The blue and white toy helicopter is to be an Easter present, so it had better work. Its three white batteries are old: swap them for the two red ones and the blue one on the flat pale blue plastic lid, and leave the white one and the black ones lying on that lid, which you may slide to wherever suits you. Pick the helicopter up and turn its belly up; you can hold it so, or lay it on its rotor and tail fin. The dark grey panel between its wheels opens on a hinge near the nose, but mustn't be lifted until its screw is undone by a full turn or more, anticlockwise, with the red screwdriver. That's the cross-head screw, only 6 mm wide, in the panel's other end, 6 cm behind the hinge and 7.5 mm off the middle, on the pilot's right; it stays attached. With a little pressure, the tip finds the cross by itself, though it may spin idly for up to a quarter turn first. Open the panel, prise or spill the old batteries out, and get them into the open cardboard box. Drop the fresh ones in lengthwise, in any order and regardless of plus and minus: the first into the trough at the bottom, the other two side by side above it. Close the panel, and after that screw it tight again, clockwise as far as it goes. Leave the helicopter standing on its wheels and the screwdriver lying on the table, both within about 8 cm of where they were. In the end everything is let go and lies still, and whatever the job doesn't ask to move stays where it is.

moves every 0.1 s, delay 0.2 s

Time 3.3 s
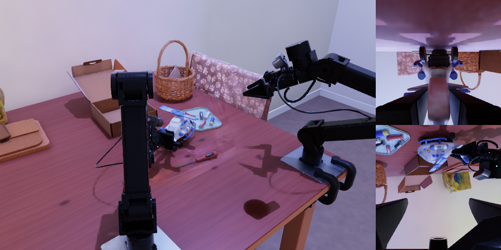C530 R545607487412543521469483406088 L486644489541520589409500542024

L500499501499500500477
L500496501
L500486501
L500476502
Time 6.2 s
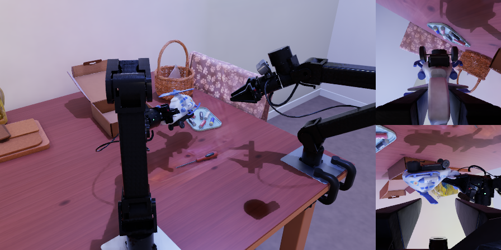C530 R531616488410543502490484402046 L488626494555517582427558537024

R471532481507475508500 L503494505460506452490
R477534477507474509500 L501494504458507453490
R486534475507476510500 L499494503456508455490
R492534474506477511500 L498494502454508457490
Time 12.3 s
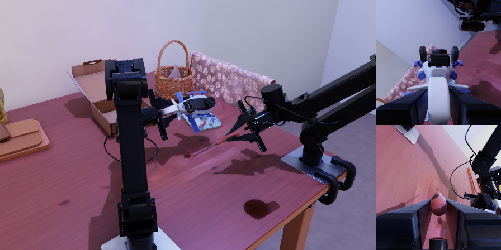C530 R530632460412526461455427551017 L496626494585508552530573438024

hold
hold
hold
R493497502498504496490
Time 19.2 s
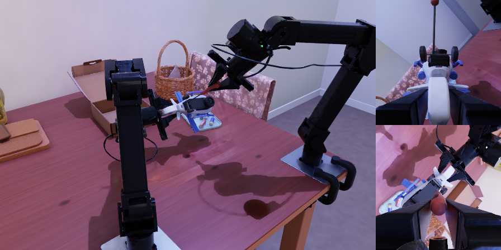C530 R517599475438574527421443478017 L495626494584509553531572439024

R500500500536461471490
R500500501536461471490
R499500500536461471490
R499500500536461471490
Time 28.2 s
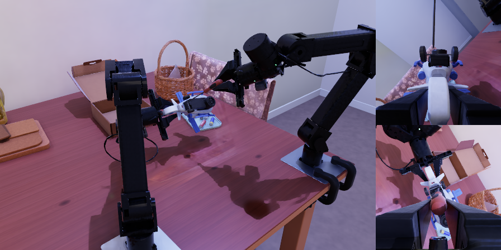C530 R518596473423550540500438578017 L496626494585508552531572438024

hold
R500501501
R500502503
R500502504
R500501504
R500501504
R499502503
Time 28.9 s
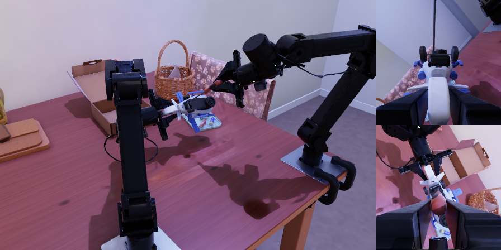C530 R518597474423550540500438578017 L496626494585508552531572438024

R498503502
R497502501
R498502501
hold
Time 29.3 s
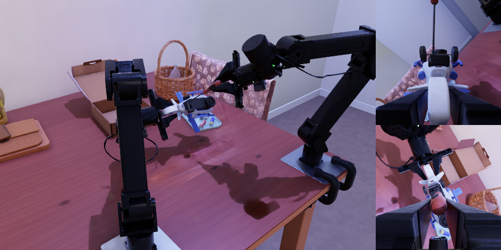C530 R517598475423550539500438579017 L496626494585508552531572438024

hold
hold
hold
R500501501502498498490
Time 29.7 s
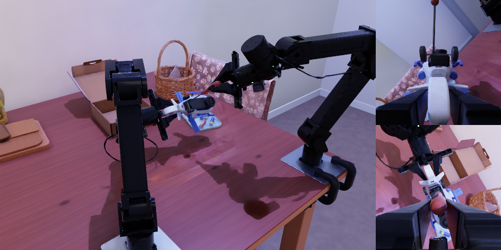C530 R517598475423550539500438578017 L496626494585508552531572438024

R499501501503497497490
R499501501512487490490
R499501501521479483490
R500500500529470476490 L502499499
R500500500533465473490 L502499499
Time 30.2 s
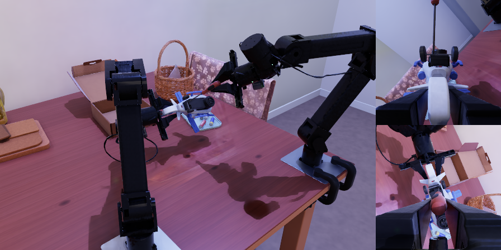C530 R517598475423553535483430569017 L495626494585508553532572438024

R501500500535462472490 L502499499
R501500500536462472490
R500500500536462472490
R500500500536461472490
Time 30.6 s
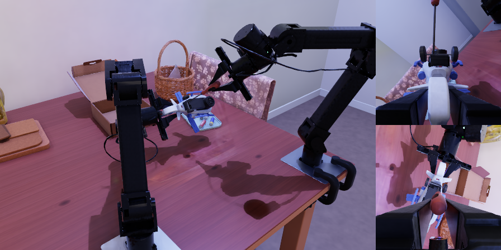C530 R517599475429565527441424527017 L495626494585508553532572438024

R500500500535461473490
R500500500535461473490
R499500500535462473490
R499499500535462472490
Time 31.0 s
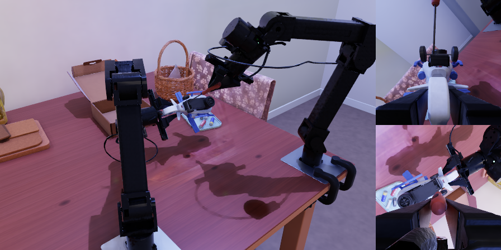C530 R517599475442577527420452464017 L495626494585508553532572438024

R499499499535462472490
R499500499534461472490
R498500499534461472490
R498500499533462472490
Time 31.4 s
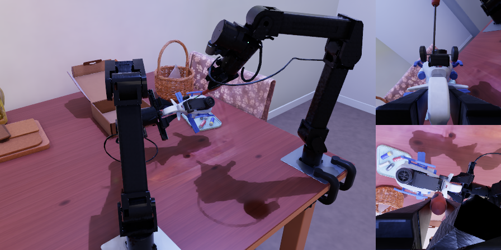C530 R517599475456581538441506420017 L496627494585508552532572438024

R497500499533462472490
R497501498533462472490
R497501498533462472490
R497501498533462472490
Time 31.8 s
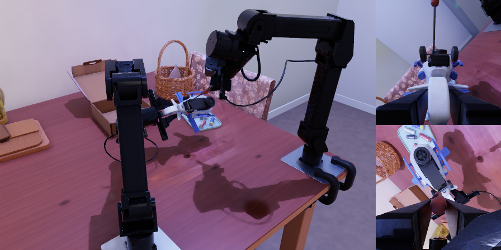C530 R518599475463576554494555417017 L496627494585508552532572438024

R497501498532463472490
R497502498532463472490
R497502498532463472490
R497502498532463472490
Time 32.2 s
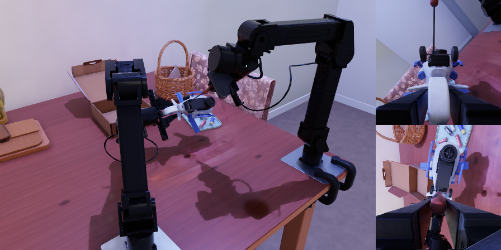C530 R518599475459562567555576464017 L496627494585508552532572438024

R497502498531465473490
R497502498530467473490
R497502498523474479490
R498502498517482485490
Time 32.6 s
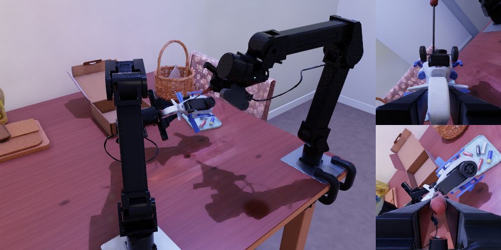C530 R518598476448551569579559516017 L496627494585508552532572438024

R498502498509490491490
R498502499503496496490
R499503499
R499503499
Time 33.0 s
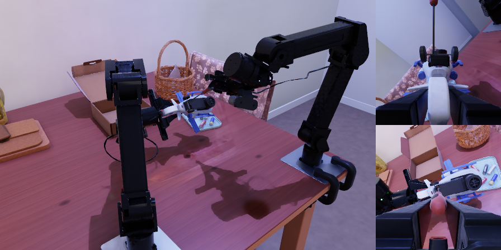C530 R517598475442546567581540542017 L496626494585508552532572438024

R499503499
R499503499
R499503499
R500502499
R500502499
R500502499
R500502499
hold
R500501499498501501490
R500501499496503502490
R501500498493506505490
R502499498491509506490
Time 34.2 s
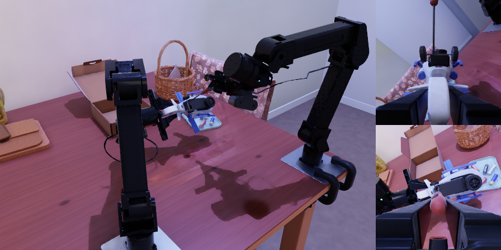C530 R517598475443547567581541541017 L496627494585508552532572438024

R504496496491509506490
R506495494492508506490
R510492491495504504490 L498500501
R512489490497502503490 L496501503
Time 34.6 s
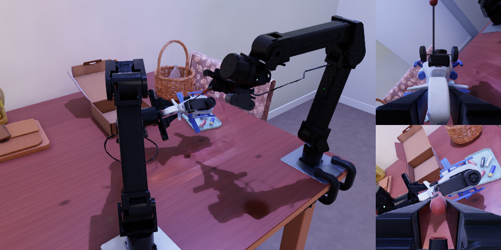C530 R518598474447550569582550527017 L497626493586507550530572438024

R515494490491501505490 L494502505500496501490
R516499493486501509490 L494502505499496501490
R515514494473502515490 L497503502
R513527492463502518490 L499502501
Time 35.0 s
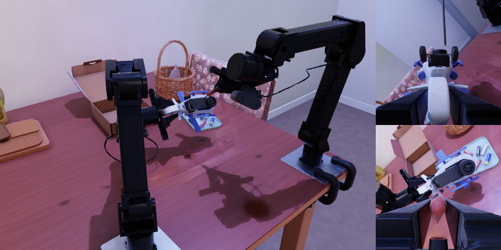C530 R523598470445557562580557519017 L496626493586507551531573439024

R505536489452503521490
R499540487446503522490
R491540485443503522490
R485538484443502520490
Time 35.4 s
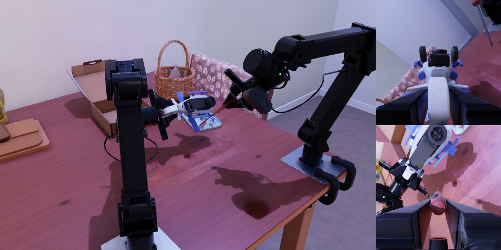C530 R529615468434571527567571477017 L496626494585508552531572438024

R480533487445501518490
R478529489447500516490
R478523492452499514490
R480520495456498512490
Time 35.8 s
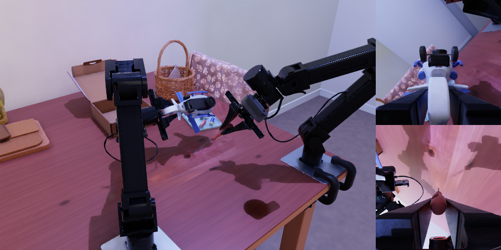C530 R526633464425564485556550434017 L496626494585508552531572438024

R482515498465498510490
R484514499472498508490
R487514500481498507490
R491517500487499506490
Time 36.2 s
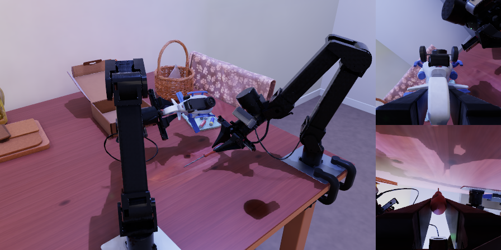C530 R520647462422540452554507416017 L496626494585508552531572438024

R493514501495500505490
R495513502500501505490
R496509503502501504490
R497507503502501503490
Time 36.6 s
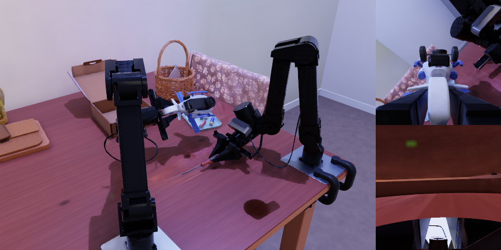C530 R519656461422531446556497417017 L496626494585508552531572438024

R496503503502501503490
R496501503502502502490
R497500503502502501490
R497501503502502500490
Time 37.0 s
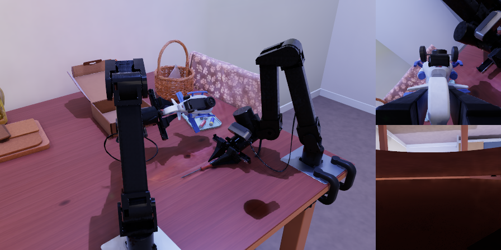C530 R519658461422529445557498418017 L496626494585508552531572438024

R498501503502502500490
R498501503502502500490
R498501502
R498501502
R499501502
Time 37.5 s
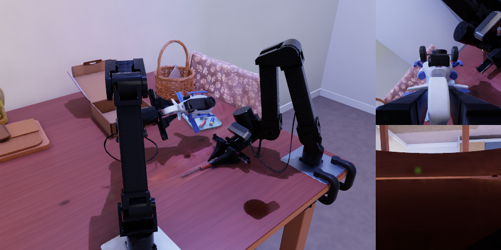C530 R518658461421530446556498417017 L496626494585508552531572438024

hold
hold
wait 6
R501499500500501500519
R501498500500501500519
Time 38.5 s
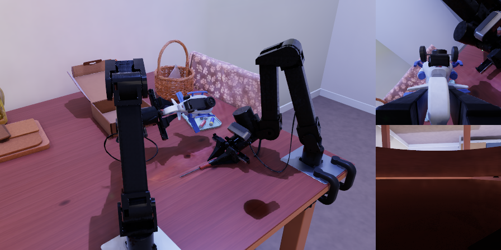C530 R518658462421530447556499417017 L496626494585508552531572438024

R502490502500500500516
R504482503
R506472506504500502488
R507465507508501503487
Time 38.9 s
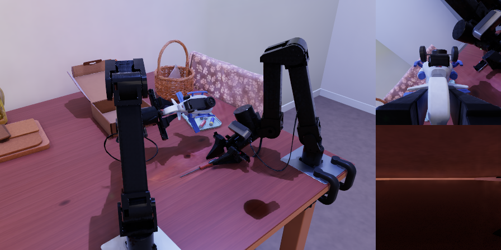C530 R518655464419531450553500415035 L496626494585508552531572438024

R503460511518505503492
R499458515525509502500
R494453521534512501500
R491450526539514500500
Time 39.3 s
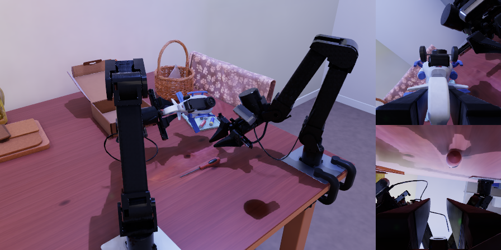C530 R519641468415534460548518414023 L496626494585508552531572438024

R485450527539513499500
R480453527536512499500
R477463522527509499500
R477472517520506499500
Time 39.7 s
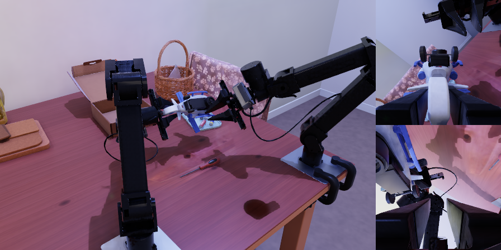C530 R513619478411545498533562428023 L496626494585508552531572438024

R482484508511503500500
R486489503505500502500
R491492499
R493490498500499504500
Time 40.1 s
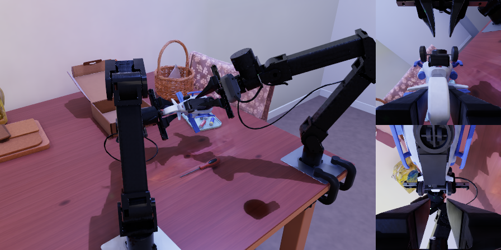C530 R507615484413548512531572439023 L496626494585508552531572438024

R495489497500499504500
R495489497499499504500
R496489497499499504500
R496490497499499504500
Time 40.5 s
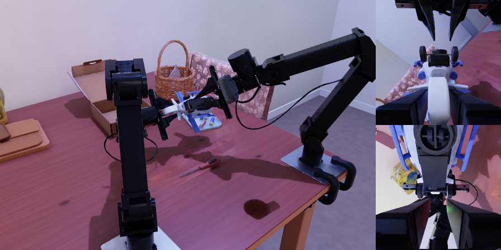C530 R507615484413548513531573439023 L496626494585508552531572438024

R497493497499499503500
R498495498
R499497499
hold
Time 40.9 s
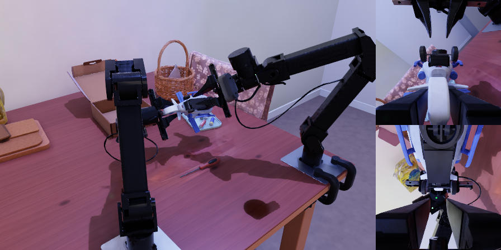C530 R506613483412546512530573439023 L496626494585508552531572438024

hold
hold
R498502501
R495504501
R492506503
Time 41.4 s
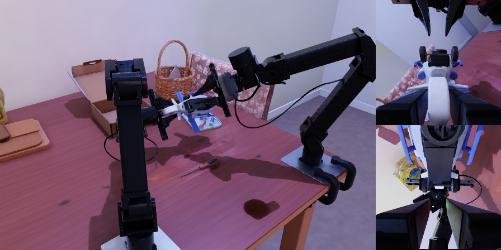C530 R505613483411545512529573439023 L496626494585508552531572438024

R491509504
R492508506
R494506507
R496506507
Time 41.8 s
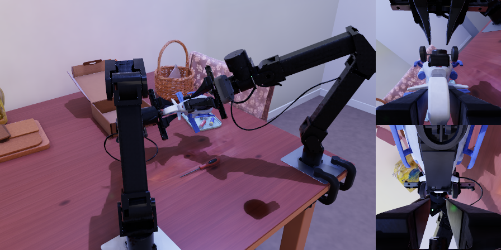C530 R503615484412545512529573438023 L496626494585508552531572438024

R497505506
R498505504
R499504504
R500503503501499500476
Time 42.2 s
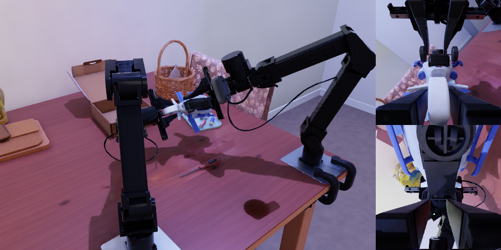C530 R501617486411545511529573438023 L496626494585508552531572438024

R500502502501500500477
R501503501501500499486
R501503502501500499486
R501503501501500499486
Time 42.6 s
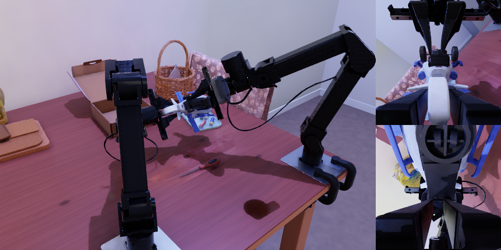C530 R500617487411544511529573438014 L496626494585508552531572438024

R501503501
R501502501
R501502501
R501502501
R500502501
R500502501
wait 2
R502500500
R504498498
R509495496
R512491494
R519488496 L497501502
R524487498 L494503504500496500490
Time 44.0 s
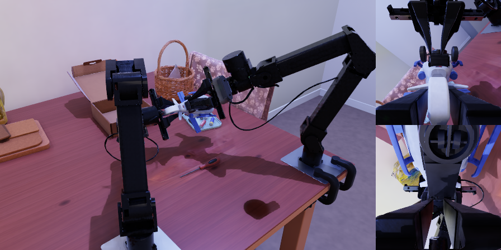C530 R502616485411545509530573439014 L497626493586508550530572438024

R528489504500503499490 L493503505500495500490
R530493509500504499490 L493503505500495500490
R531498513500504498490 L496502503
R530502515499504498490 L499501501
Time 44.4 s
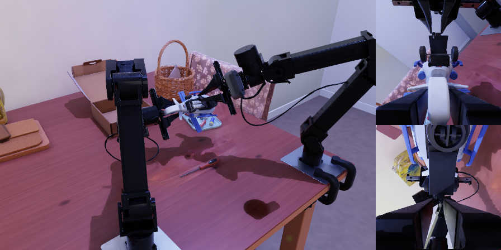C530 R512610484410544508531574440015 L497626493586507551531572438024

R528505519499503498490
R526508521499503498490
R520509518500503498490
R515509515500503498490
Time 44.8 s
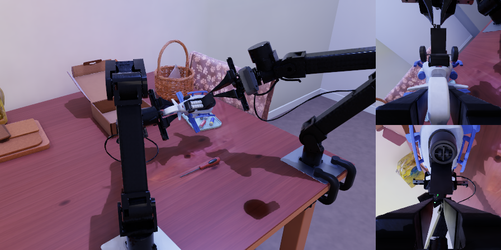C530 R522610489410544508530574440015 L496626494585507553532573439024

R510506510500503498490
R506504506500503499490
R504503504500503499514
R504503504499503498514
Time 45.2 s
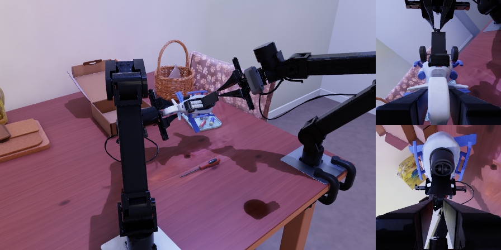C530 R525611492410543509530574440014 L496626494585507553532573439024

R507500502499502498511
R509493497 L504500499
R510490496 L504499499
R510490495 L503500500
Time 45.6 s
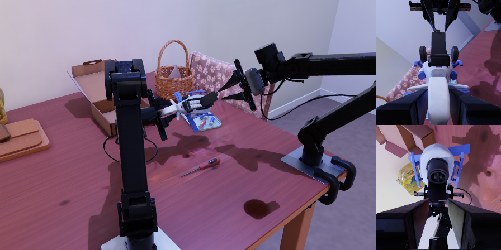C530 R527613494412547512530573439027 L495626494584507553532572439024

R505492496 L502500500
R501494496
R499495497
R499495497
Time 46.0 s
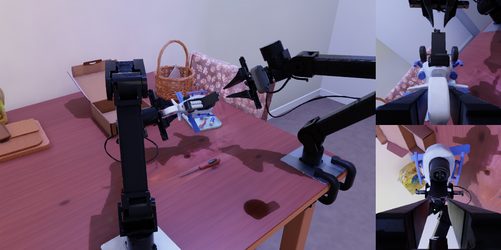C530 R530612494412547512530573439027 L496626494585507553532572439024

R498495497
R498495497
R499495498
R499497499
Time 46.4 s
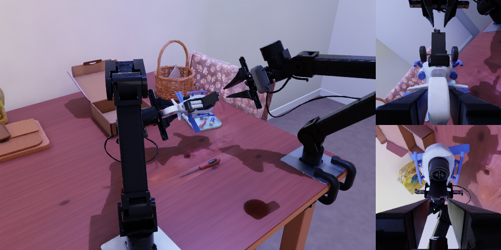C530 R530611493412547512531573439027 L496626494585507552532572439024

R499498500
hold
hold
hold
